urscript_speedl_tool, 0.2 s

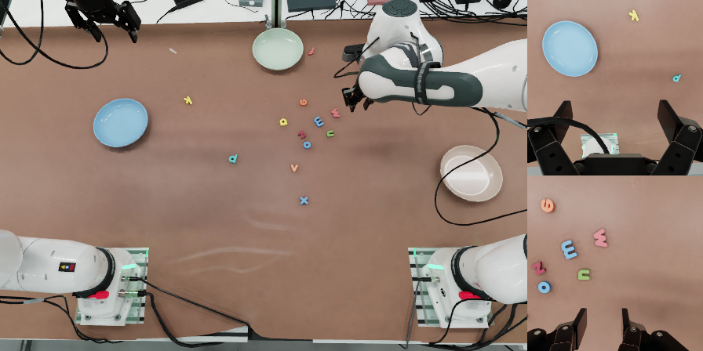R 270 859 520, 0 100 -5, 99 1 14, 40. L -382 621 576, -1 100 -4, 100 1 -6, 89. Camera 1037, -3 94 33, 100 3 0

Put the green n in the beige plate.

speedl(in_tool([0.001, -0.058, 0.081, -0.02, 0.03, -0.05]), a=5) # right
rq_move(140) # right
speedl(in_tool([0.000, 0.000, 0.000, 0.00, 0.00, 0.00]), a=5) # left
rq_move(0) # left
